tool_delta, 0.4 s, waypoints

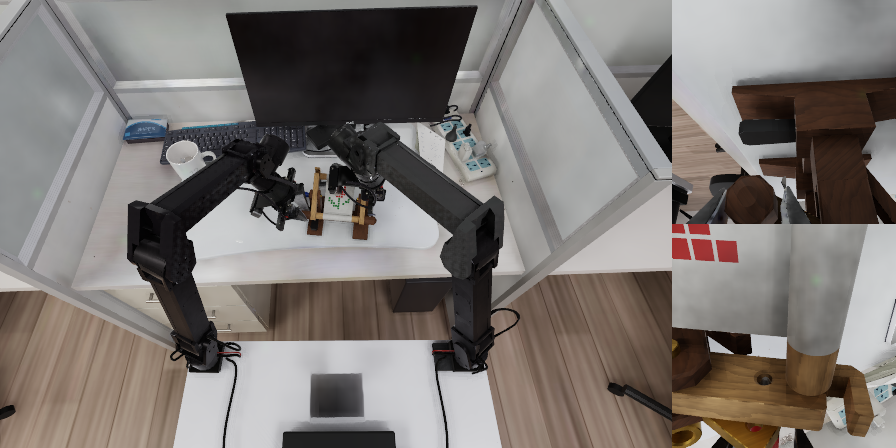R 95 709 510, 23 91 34, 9 -37 92, 28. L -86 752 460, 49 87 -6, 11 0 99, 29. Camera 833, -1 87 50, 100 1 0

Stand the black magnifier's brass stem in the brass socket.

R487510468503509500501 L493500467499500500499
